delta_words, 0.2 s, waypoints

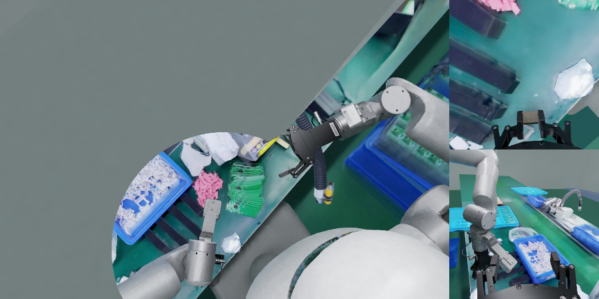R 111 692 168, -90 7 -42, -43 -14 89, 71. L -48 1005 -46, 1 100 0, 99 -1 -12, 20. Camera 1032, 0 97 26, 100 0 0

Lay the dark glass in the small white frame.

R right 0 L left 4 near 5 cw 9 close 4
